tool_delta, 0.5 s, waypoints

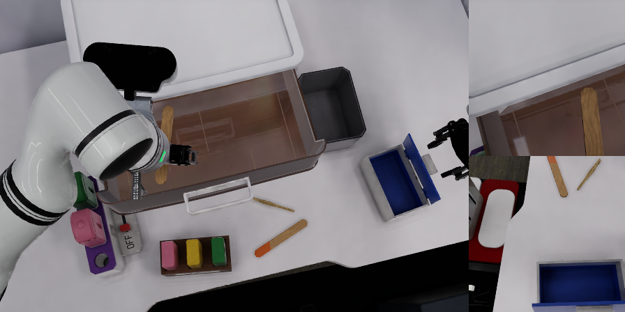R 358 826 234, -31 95 -11, -33 0 94, 49. L -103 689 197, 0 98 21, 100 1 -6, 15. Camera 978, 0 96 28, 100 0 0

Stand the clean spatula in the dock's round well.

R500500500500500500501 L506499472500501500485
